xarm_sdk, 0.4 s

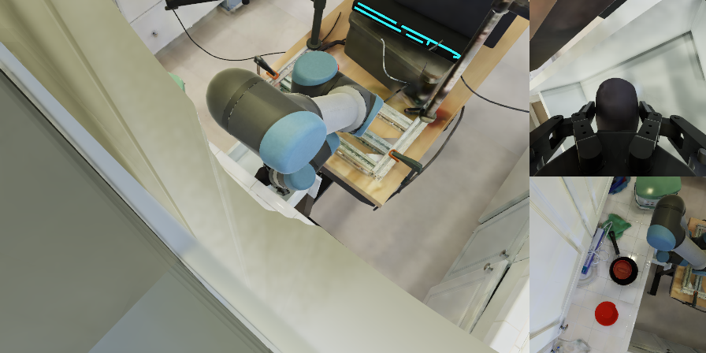R 190 15 -102, -15 -48 -87, 33 80 -50, 61. Camera 603 352 1027, -32 -28 -91, -66 75 0
arm.set_servo_cartesian([189.6, 14.8, -102.2, -150.0, 2.2, 158.7])
arm.set_gripper_position(614)

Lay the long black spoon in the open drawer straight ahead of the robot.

arm.set_servo_cartesian([182.0, 3.7, -133.8, -145.4, 3.9, 162.0])
arm.set_gripper_position(500)
